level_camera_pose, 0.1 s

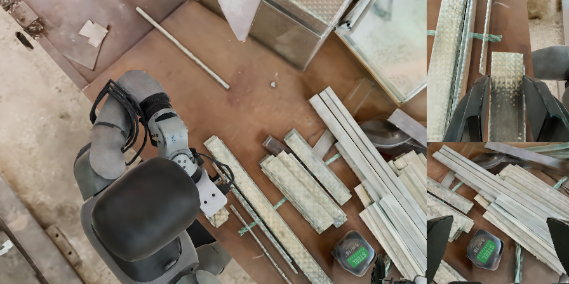R 336 869 -81, 24 60 76, 94 4 -33, 82. L 2 1013 33, 43 74 -52, -77 0 -64, 29. Camera 1090, 0 99 17, 100 0 0
R584717230524560576594504467082 L500753258543574448423500436029

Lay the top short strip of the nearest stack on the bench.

L502752264549571449427500431018
